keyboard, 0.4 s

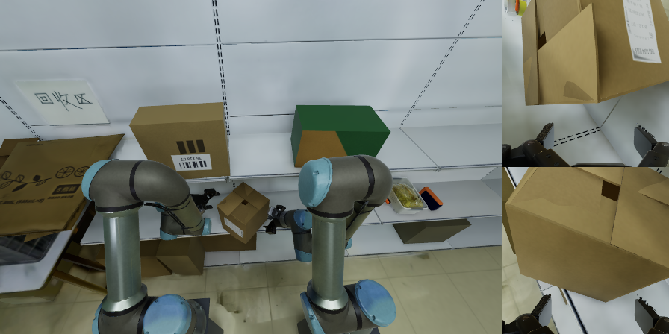R 89 942 515, -39 80 45, 43 -27 86, 88. L -202 920 620, 61 64 47, -50 77 -40, 87. Camera 1123, 0 72 69, 100 1 0

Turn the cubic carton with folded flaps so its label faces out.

R> a10 f15 s11 k2 e4 j2 L> d5 f17 w15 k5 q1 l2 x1
